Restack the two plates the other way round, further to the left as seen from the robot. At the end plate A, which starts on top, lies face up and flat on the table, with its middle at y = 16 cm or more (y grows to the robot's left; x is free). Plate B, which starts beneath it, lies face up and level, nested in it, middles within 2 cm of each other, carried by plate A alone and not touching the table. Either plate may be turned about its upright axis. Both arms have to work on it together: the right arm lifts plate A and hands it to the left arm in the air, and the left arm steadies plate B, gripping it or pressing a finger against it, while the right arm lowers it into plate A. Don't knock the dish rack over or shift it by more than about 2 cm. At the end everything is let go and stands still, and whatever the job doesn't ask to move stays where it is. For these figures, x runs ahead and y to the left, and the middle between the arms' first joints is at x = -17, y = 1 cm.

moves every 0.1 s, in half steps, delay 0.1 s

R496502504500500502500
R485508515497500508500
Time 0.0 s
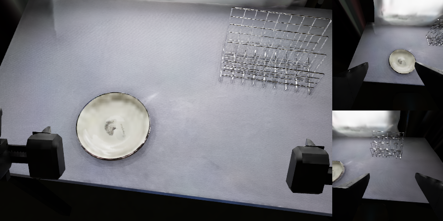C563 R565619304504563577600499495087 L441621312504565576600500495086

R469516529494500517500
R452526545492500523500
R437534556489502529500
R422546564485504536500
R408556565482504538500
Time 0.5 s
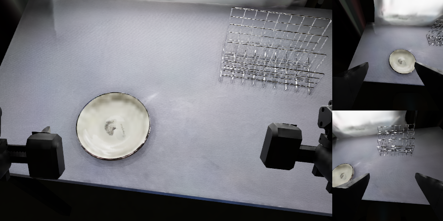C563 R552627315492570571598519492087 L440621312504565576600500495086

R394566565478504540500
R383574560474506541500
R376584552472510539500
R369592541469510535500
R368596529467510533500
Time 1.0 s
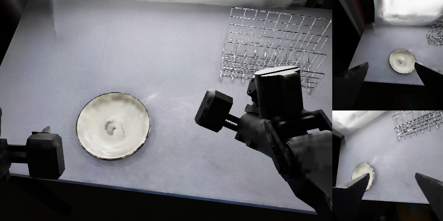C563 R523647329474579555586545476087 L440621312504565576600500495086

R371598517467512529500
R380598508466512525500
R391594497468512521500
R407582491473512517500
R424568487477510512500
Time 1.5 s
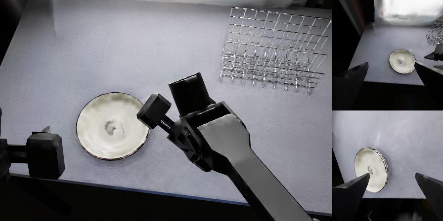C563 R495672329463586536573551453087 L440621312504565576600500495086

R445552489483506510500
R467532493490504505500
R486512497
R496502500
hold
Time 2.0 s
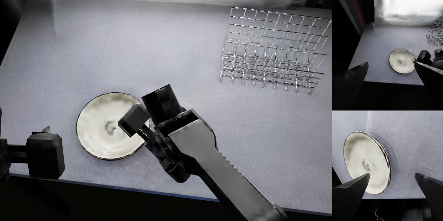C563 R487679327461587530569549447087 L440621312504565576600500495086

hold
hold
hold
R494502501502500504460
R488502499507498505460
R486502499504500504460
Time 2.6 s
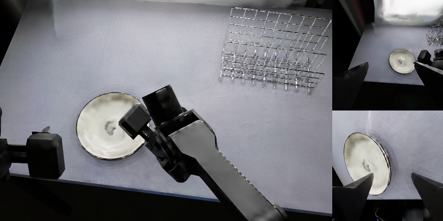C563 R487680327460586532568551448051 L440621312504565576600500495086

R484502502502500502461
R490502503502500500483
R494506503500500500495
R494506505500500500507
R494506505
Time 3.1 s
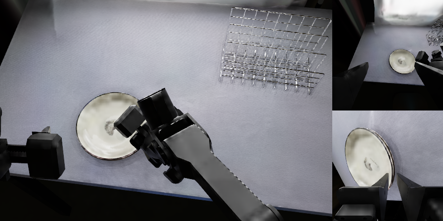C563 R484681328459585532568552448010 L440621312504565576600500495086

R496508504
R496508504
R498502504
hold
R500500500500500500490
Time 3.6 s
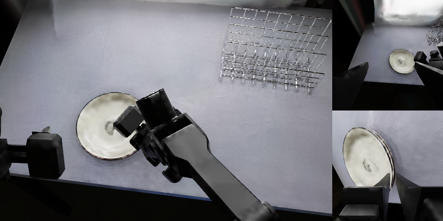C563 R484682328459585532568552448010 L440621312504565576600500495086

R498496500502500502490
hold
hold
hold
R504488498
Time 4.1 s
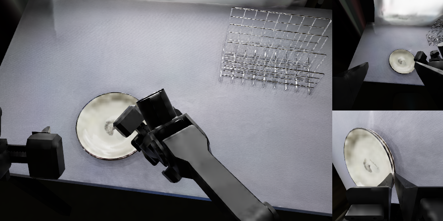C563 R484682328459585533568553449002 L440621312504565576600500495086

R508478495
R515472487507500507499
R523470484514500519499
R515484489511498515499
R504492498505498506498
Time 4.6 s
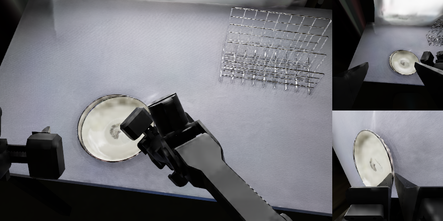C563 R487678326452580537563560451003 L440621312504565576600500495086

R498494500502500500517
R498494500502500500517
R500496502502500502515
hold
hold
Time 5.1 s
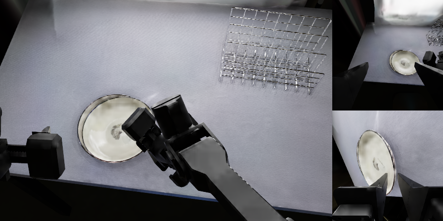C563 R487677326452579538563561452018 L440621312504565576600500495086

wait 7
R498506500498500500500
R496512500
R492512503
R492514503
R492512505
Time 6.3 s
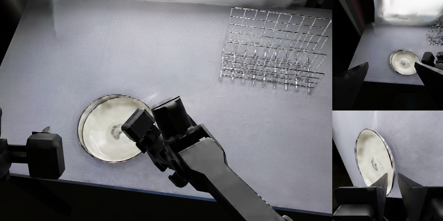C563 R486679326452579537563561452018 L440621312504565576600500495086

R492512505
R494508505
R496508504
R498504502
hold
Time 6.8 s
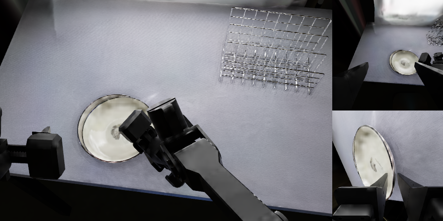C563 R485681327452579537563561452018 L440621312504565576600500495086

R500500500500502500482
R500498502500502500482
R500500502498500500494
hold
hold
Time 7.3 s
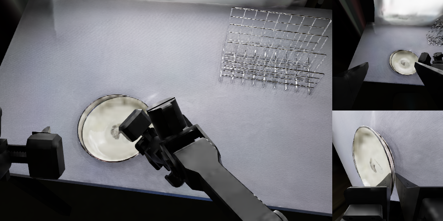C563 R485681327452580537563560451004 L440621312504565576600500495086

hold
R498492498502498502497
R498486500502496504497
R484472502505494506497
R470456505507490507497
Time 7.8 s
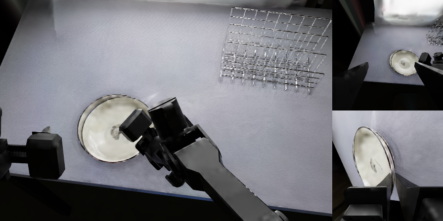C563 R485680327451579537563561452004 L440621312504565576600500495086

R450448505507488507497
R436446508507488509497
R446460507505492508497
R462474504504496504497
R474482505502498502497
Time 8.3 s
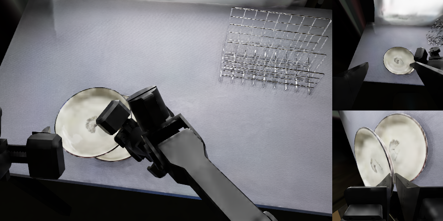C563 R472671328444575536563567460004 L440621312504565576600500495086

R475482506502498504497
R472482505502496504497
R472482503
R476482504502498502497
R478484504502498504497
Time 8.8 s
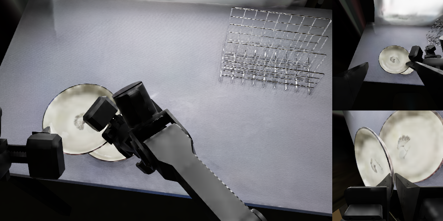C563 R466668329442574536563568462004 L440621312504565576600500495086

R486486503
R488492503
R486488503
R482486502502496502497
R484488502
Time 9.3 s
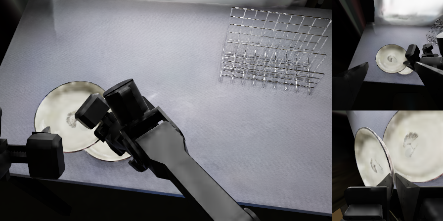C563 R463667329441573536563569463004 L440621312504565576600500495086

R486490503
R486488503
R488488501
R490488503
R490490503
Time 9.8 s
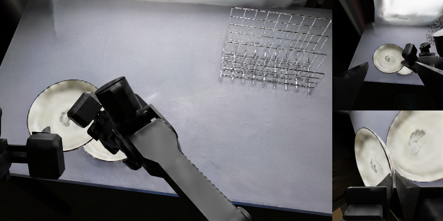C563 R460666330441572536563569464004 L440621312504565576600500495086

R490490501502498502497
R490490501
R490490501
R490490503
R490490503
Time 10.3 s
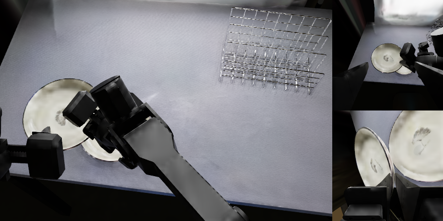C563 R458665330441572536563569465004 L440621312504565576600500495086

R490490503500498504497
R492490503
R492490503
R494490503
R496490502
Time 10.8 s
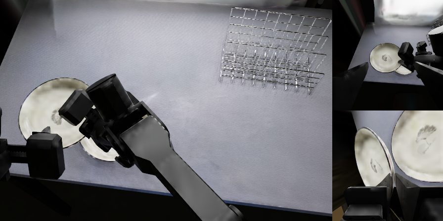C563 R456664330440572535563570465004 L440621312504565576600500495086

R498494500
R500496502
R500496502
R498492500
R498494500
hold
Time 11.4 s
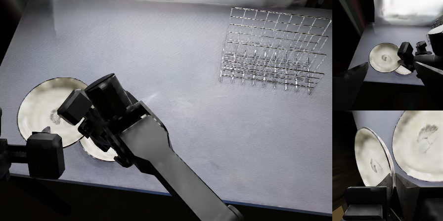C563 R456664330439571535563570466004 L440621312504565576600500495086

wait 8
L500502502500498498500
L499510506499494492500
L497522510496490482500
L496534517494484475500
L494542519493480467500
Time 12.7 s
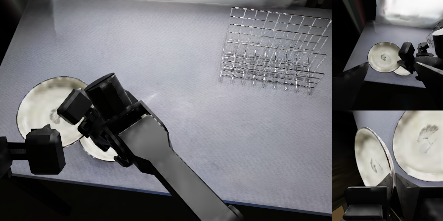C563 R455664331439571535562570466004 L440624313505566575599489502086

L492548523492476461500
L490554523492472457500
L490558521491468453500
L486564519489466449500
L486566517489466449500
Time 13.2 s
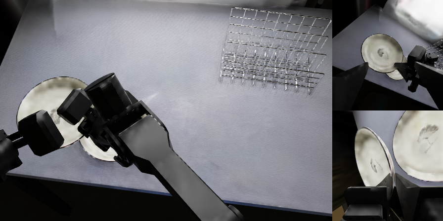C563 R455664330439571535562570466004 L438638318512569572584455529086

L485566513487466449500
L487564509487466449500
L486560505487466449500
L486556501487468453500
L488550499488472459500
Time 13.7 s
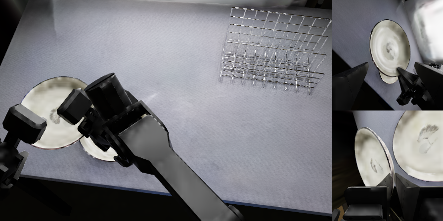C563 R455664331439571535562570466004 L435654319520569569546431556086

L490544499491474465500
L492534499491478471500
L494526499494486478500
L498516498497492486500
L498508498497496494500
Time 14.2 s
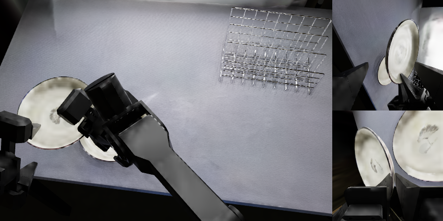C563 R455664331439571535562570466004 L433662319525569568520427566086

hold
hold
hold
hold
hold
L504504502500500498460
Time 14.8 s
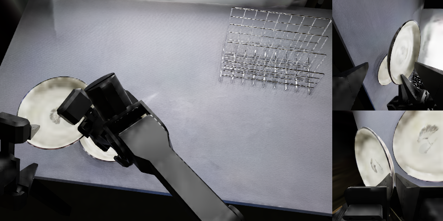C563 R456664331439571535562570466004 L434662319525569568519428567086

L504508504500502498460
L504512502500502498460
L502510502500500498466
L504512502500500500488
L502510502
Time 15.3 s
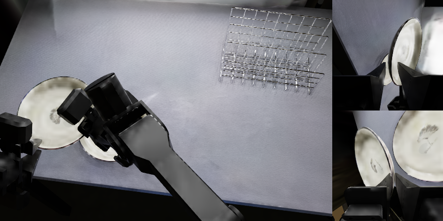C563 R456664331439571535562570466004 L435664320526569568519427566011

L502510502498500500506
L500508504
L501508506
L503506506
L502502504
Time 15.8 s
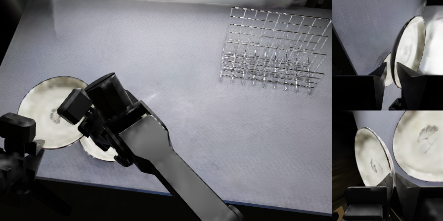C563 R456664331439571535562570466004 L435666321526569567519428567018

L500504504
L501508506
L501508508
L501504506
hold
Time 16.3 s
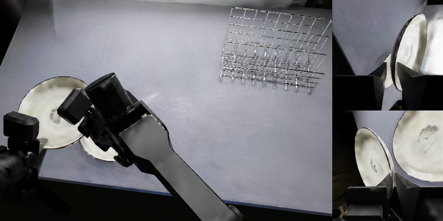C563 R456664331439571535562570466004 L436667322526569567519428567018

hold
L500500500500498500482
L500500500500498500482
L500502498500500500495
hold
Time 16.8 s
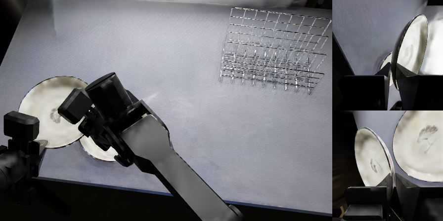C563 R456664331439571535562570465004 L436667322526569567518428567005

hold
hold
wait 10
R500500500500500500514
R500500500500500500512
R500500500500500500511
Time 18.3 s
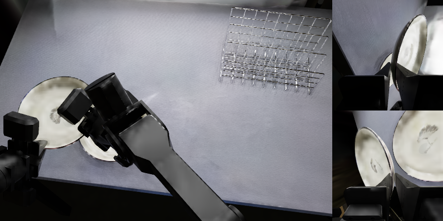C563 R455663331439571535562571466021 L436668321526570567518428567005

L502496502
hold
hold
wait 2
R511484491
R527466485
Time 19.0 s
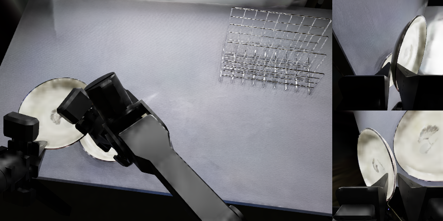C563 R456663330439571535562570465016 L436667322526569567518428567005

R534458479
R536452478
R525474488
R510494495
R502506500
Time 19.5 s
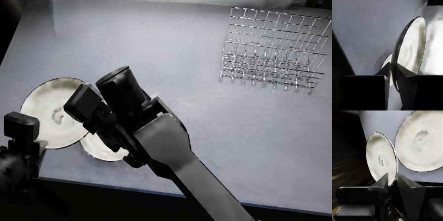C563 R462653327438570536561571466016 L436667322526569567518428567005

R500504500
R502504502
hold
R506510503
R521532506500504498500
R541558512498508496500
R562578514495512494500
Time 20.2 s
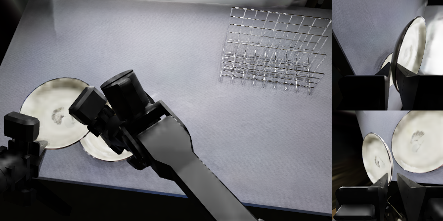C563 R465659327440571536562570464016 L436667322526569567518428567005

R578588513495514492500
R579592502495514492500
R574582495497512494500
R562564492498508496500
R540540494498506498500
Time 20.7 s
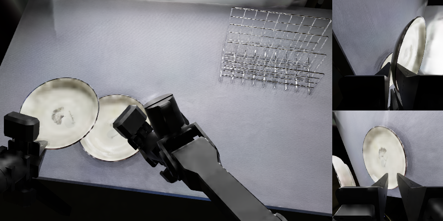C563 R484679327448576540561566455016 L436667322526569567518428567005

R518516498
R504504498
hold
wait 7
R496508502
R490516505500498498500
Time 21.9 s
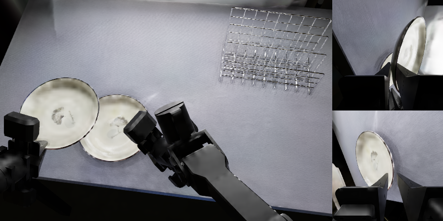C563 R486681327448576540561565455016 L436667322526569567518428567005

R487520509
R487518511
R487516511
R487516511
R491512509
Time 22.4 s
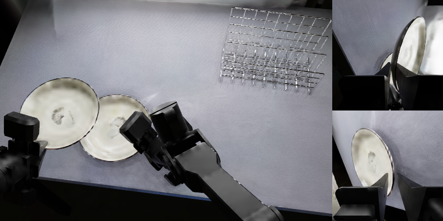C563 R483686329449576540562565455016 L436667322526569567518428567005

R492508505
R498504502
hold
R500500502500500500485
R498500500500500500485
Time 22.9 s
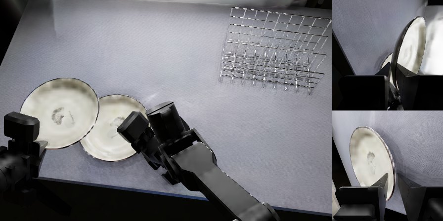C563 R482687330449576540562565455005 L436667322526569567518428567005

hold
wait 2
R502490498502500504497
R506480499505500508497
R518466496507500509497
R530458495509502511497
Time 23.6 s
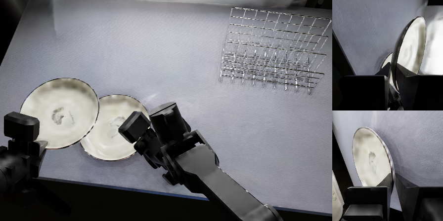C563 R484685329447574541560567456004 L436667322526569567518428567005

R530464497507502509497
R528476497505502506497
R526484497500502502497
R526486495
R526482495502502500497
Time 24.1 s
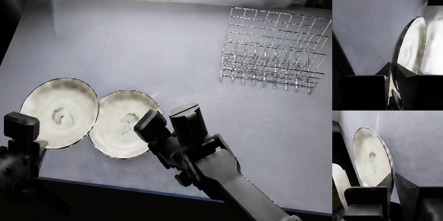C563 R491679328445571544555571456004 L436667322526569567518428567005

R522486496
R522484496
R526482497502502502497
R528484497
R524484498
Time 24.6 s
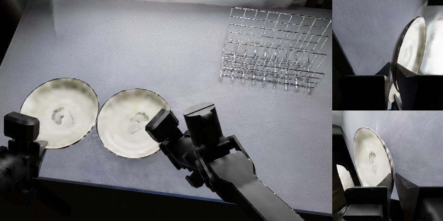C563 R497677327446571545554571455004 L436667322526569567518428567005

R522486498500502500497
R520486498
R520486498
R536466495502502502497
R554446493502504502497
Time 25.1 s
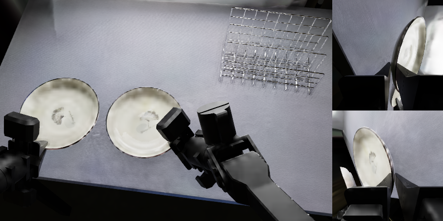C563 R503673326446571546554571454004 L436667322526569567518428567005

R536460495
R512482499
R498494500
hold
R500494502
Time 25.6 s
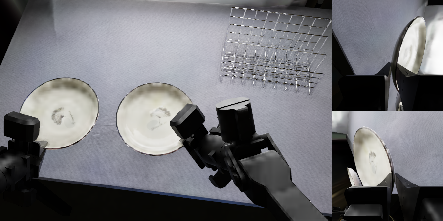C563 R508668325446571547553571453004 L436667322526569567518428567005

R498496502
R498494502
R500496502
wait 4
L500510502
L505538508502506504496
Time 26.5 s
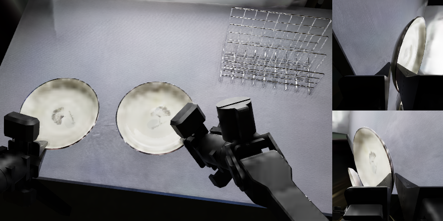C563 R508668326446570547553571454004 L436668322526569567518428567005

L513568509505512506496
L518584504505514508496
L518576498503512506496
L512552497503508506496
L506522497
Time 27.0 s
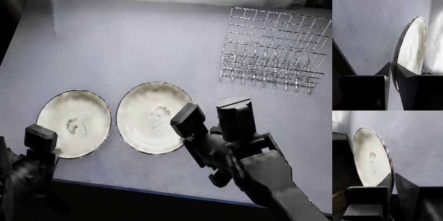C563 R508668326446570547553571454004 L439684322529569567528427563005

L502504500
hold
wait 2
L502506500492498501496
L502512500486498501496
L502516500482496502496
